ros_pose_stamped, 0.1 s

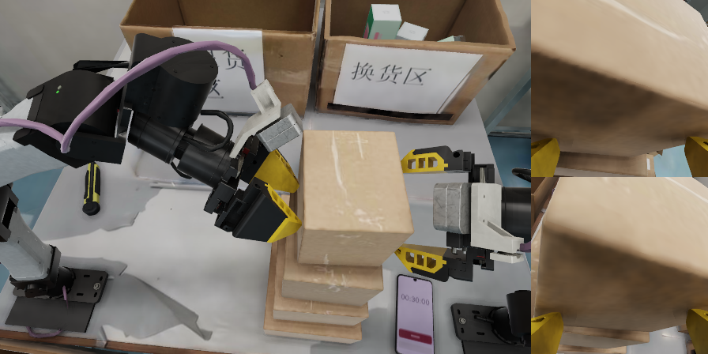R 56 -152 397, 21 87 -45, 87 4 49, 81. L 54 -22 399, -23 -87 -44, -85 -4 52, 81. Camera -115 -19 739, 51 7 -86, 9 -100 -3
right_pose: {position: {x: 0.0556, y: -0.1524, z: 0.3968}, orientation: {x: -0.493, y: -0.694, z: -0.488, w: 0.194}}
right_gripper: {position: 0.0814}
left_pose: {position: {x: 0.0536, y: -0.0219, z: 0.3987}, orientation: {x: 0.697, y: -0.484, z: 0.179, w: 0.498}}
left_gripper: {position: 0.0811}

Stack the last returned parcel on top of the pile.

right_pose: {position: {x: 0.0469, y: -0.1229, z: 0.4043}, orientation: {x: -0.464, y: -0.670, z: -0.528, w: 0.238}}
left_pose: {position: {x: 0.0621, y: -0.0494, z: 0.4002}, orientation: {x: 0.669, y: -0.473, z: 0.234, w: 0.524}}
left_gripper: {position: 0.0819}
